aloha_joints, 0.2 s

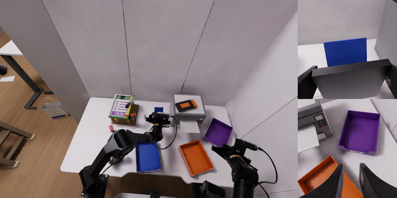R joints -18 34 -40 0 55 0, 179 -363 268, 68 -17 -71, -29 -96 -5, 20. L joints -54 131 -78 -72 -48 44, 442 -31 115, 93 -7 -36, -8 -100 -1, 81. Camera -99 12 972, 62 4 -79, 8 -100 2
[-0.936, 2.281, -1.370, -1.264, -0.841, 0.761, 0.81, -0.314, 0.590, -0.699, -0.004, 0.959, 0.005, 0.20]

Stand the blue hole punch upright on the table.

[-0.943, 2.257, -1.360, -1.265, -0.861, 0.758, 0.40, -0.314, 0.590, -0.699, -0.004, 0.959, 0.005, 0.20]
